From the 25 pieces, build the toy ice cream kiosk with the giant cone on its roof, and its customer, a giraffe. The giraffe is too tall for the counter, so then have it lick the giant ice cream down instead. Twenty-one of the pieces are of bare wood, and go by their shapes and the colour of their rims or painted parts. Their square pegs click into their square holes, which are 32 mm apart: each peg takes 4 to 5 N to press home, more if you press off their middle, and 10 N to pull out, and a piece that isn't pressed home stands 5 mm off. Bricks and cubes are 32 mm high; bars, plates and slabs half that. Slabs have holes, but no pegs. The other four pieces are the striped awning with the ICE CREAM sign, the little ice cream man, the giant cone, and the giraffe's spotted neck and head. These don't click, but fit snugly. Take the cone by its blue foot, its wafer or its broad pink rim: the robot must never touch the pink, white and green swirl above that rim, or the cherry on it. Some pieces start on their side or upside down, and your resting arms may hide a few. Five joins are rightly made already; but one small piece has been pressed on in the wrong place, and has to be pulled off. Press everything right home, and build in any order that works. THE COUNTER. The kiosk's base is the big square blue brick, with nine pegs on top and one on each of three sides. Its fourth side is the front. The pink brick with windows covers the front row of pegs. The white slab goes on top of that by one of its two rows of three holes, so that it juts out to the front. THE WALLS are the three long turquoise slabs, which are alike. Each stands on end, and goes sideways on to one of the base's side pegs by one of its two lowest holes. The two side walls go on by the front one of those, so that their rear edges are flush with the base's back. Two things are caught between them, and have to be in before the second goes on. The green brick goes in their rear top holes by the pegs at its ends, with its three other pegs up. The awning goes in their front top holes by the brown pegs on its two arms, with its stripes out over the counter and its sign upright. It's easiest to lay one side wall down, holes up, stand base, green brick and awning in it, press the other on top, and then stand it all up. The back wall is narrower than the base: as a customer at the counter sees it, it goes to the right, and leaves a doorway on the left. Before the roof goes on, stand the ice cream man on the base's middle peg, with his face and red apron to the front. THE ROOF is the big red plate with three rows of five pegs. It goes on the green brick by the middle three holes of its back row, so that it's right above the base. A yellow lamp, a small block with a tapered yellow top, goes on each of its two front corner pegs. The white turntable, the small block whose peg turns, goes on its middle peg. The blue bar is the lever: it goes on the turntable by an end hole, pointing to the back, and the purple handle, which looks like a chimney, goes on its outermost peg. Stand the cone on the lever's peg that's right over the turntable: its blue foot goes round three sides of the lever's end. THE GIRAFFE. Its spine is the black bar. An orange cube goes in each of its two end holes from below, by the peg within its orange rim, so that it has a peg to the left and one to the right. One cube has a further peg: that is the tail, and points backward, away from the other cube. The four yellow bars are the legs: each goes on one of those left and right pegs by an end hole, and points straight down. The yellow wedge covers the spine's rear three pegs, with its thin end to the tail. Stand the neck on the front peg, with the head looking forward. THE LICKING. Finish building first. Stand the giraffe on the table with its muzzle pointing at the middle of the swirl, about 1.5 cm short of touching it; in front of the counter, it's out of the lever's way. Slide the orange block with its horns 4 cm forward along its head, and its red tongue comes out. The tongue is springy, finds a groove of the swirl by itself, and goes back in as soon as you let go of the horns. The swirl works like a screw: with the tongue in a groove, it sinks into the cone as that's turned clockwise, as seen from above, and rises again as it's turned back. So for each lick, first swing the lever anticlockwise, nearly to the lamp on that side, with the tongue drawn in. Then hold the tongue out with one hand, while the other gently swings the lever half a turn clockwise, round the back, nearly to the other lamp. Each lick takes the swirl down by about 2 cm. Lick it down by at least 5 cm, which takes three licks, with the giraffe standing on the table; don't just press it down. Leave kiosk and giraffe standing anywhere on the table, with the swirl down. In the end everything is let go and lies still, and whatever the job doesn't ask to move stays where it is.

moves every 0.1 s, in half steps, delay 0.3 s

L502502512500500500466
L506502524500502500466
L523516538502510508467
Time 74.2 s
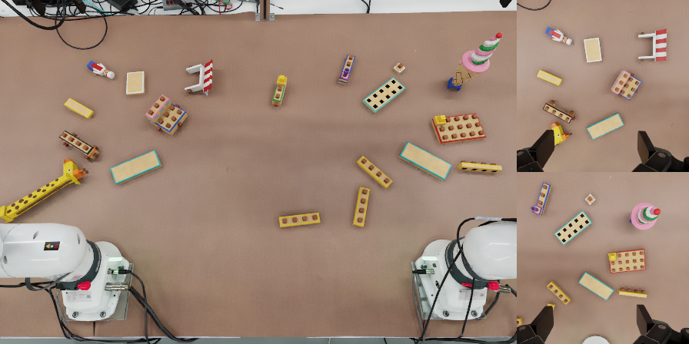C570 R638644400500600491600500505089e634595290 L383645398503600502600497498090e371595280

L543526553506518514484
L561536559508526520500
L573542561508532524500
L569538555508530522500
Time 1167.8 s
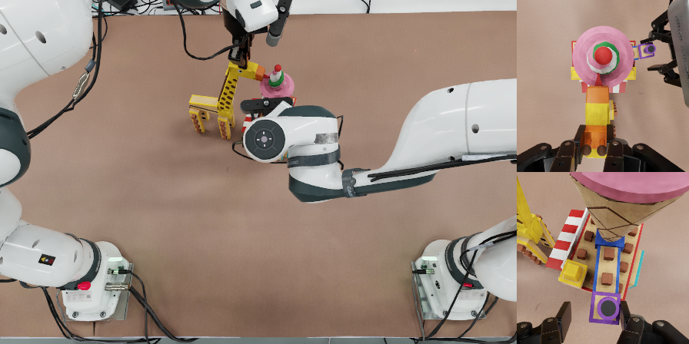C570 R501711352505590543600492506056e604602295 L482666383498600501474500403026e391606306

R518496496498484498500 L498500498
R524496496498476500500
R534496497498466500500
R544494497498460500500
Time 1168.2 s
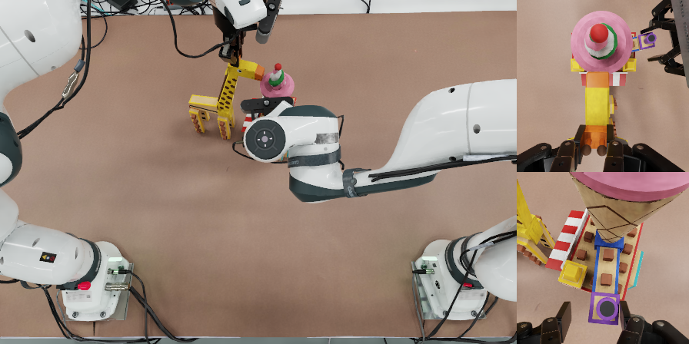C570 R502711352504590543599492507056e605601294 L479666383498600501474500403026e390605305

R552492497498456502500
R556492499498454502500
R558490503498452502500
R558490509498450502500
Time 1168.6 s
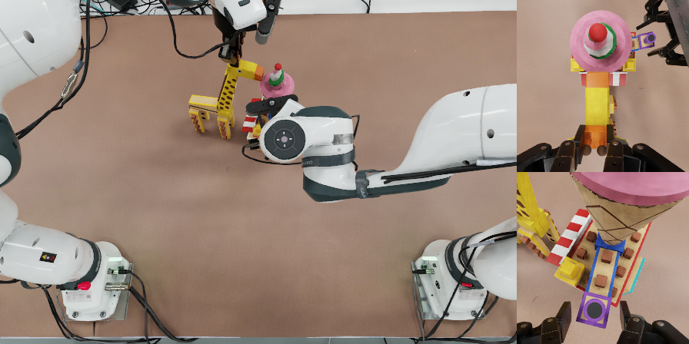C570 R506711353496590543596493525056e610599290 L479666383498600501474500403026e389604304

R556490515498450502500
R554490519498448504500
R548490523498450504500
R544490525500450504500
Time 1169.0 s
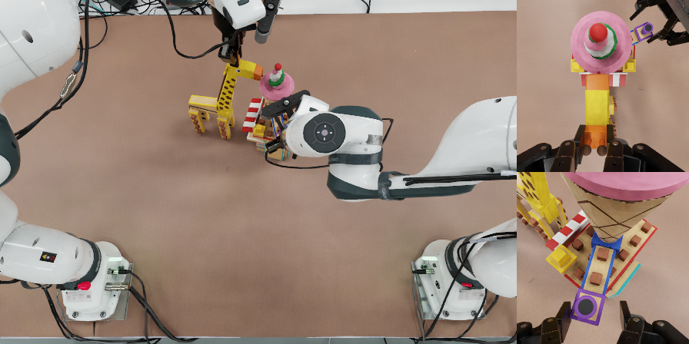C570 R513711354485591539587494549056e616596283 L479666383499600500474500403026e389604304

R536492523500456504500
R526494518500458504500
R518496514500462504500
R514496514498464504500
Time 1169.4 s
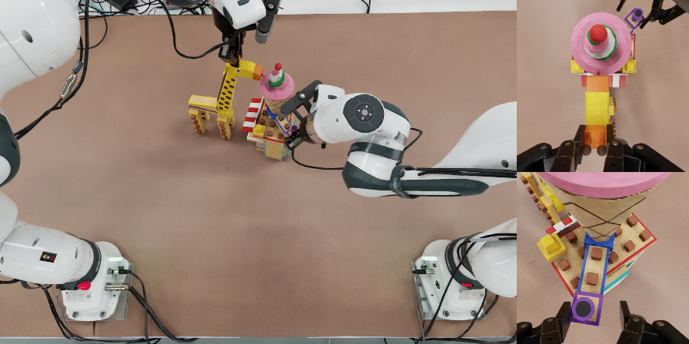C570 R521711359474591533573496569056e621595280 L479665383500600500474500403026e389604304

R510498514498466504500
R510498516498468504500
R508502518500466504500
R506504520498464504500
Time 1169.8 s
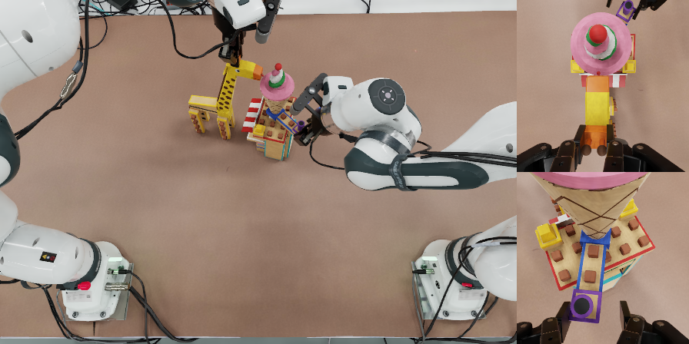C570 R525712362468591527559497580056e623595280 L479666383500600500474500403026e389604304

R506508526498460502500
R503512532496456502500
R497510542496452502500
R489508550494448502500
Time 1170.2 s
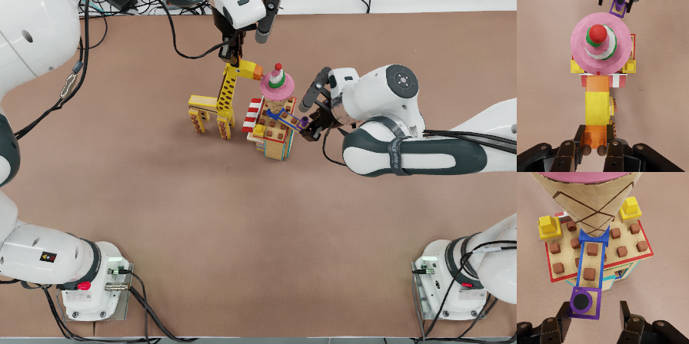C570 R528712365463591521545498589056e624595282 L479666383500600500474500403026e389604304

R483508556494446502500
R477508558494446502500
R473508560494448502500
R471508562494448504500
